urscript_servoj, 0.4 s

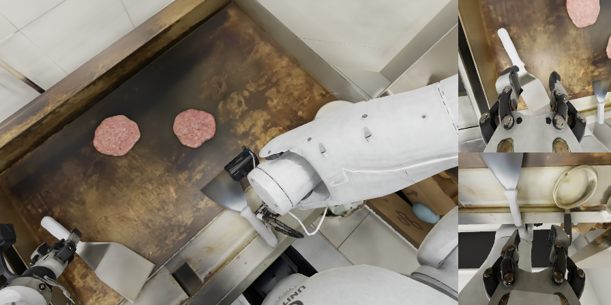R joints 71 -76 -57 -128 100 37 34, 233 -124 128, -13 0 -99, 0 -100 0, 59. L joints 38 -27 -51 -108 9 29 -67, 489 288 131, 49 -21 -85, -9 -98 18, 55. Camera 277 -14 752, 19 -17 -97, -67 -74 0
servoj([1.2471, -1.3323, -0.9900, -2.2382, 1.7486, 0.6443, 0.5866]) # right
rq_move(130) # right
servoj([0.6621, -0.4754, -0.8855, -1.8798, 0.1619, 0.5060, -1.1729]) # left
rq_move(139) # left

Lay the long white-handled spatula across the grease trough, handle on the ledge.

servoj([1.2597, -1.3486, -1.0039, -2.2403, 1.7541, 0.6220, 0.5937]) # right
rq_move(128) # right
servoj([0.3854, -0.6911, -0.6616, -1.5568, 0.3742, 0.7114, -1.4956]) # left
rq_move(137) # left
